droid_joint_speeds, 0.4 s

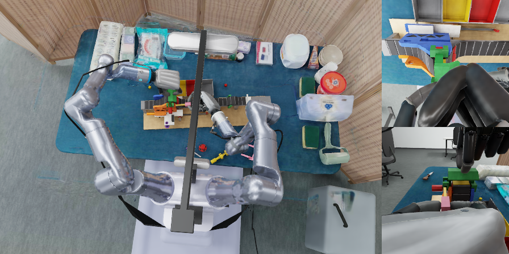R joints 87 -93 -12 -108 -25 82 29, 376 42 169, -11 96 -26, 99 12 0, 14, tips -10 102 112, -23 123 133, -28 81 85, -45 82 78, -63 85 73. L joints -67 -66 -6 -51 150 69 -57, 402 117 202, -29 -9 -95, 17 -98 4, 13, tips -6 94 115, 14 113 144, 16 84 79, 34 89 74, 51 87 66. Camera -70 -10 1304, 29 3 -96, 9 -100 0

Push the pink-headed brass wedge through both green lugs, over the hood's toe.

[0.00, 0.00, 0.00, 0.00, 0.00, 0.00, 0.00, 1.00, 0.000, 0.000, 0.000, 0.000, 0.000, 0.000, 0.000, 0.000, 0.000, 0.000, 0.000, 0.000, 0.000, 0.000, 0.000, 0.03, -0.01, 0.01, 0.04, 0.00, 0.04, 0.02, 0.89, 0.000, 0.000, 0.000, 0.000, 0.000, 0.000, 0.000, 0.000, 0.000, 0.000, 0.000, 0.000, 0.000, 0.000, 0.000]
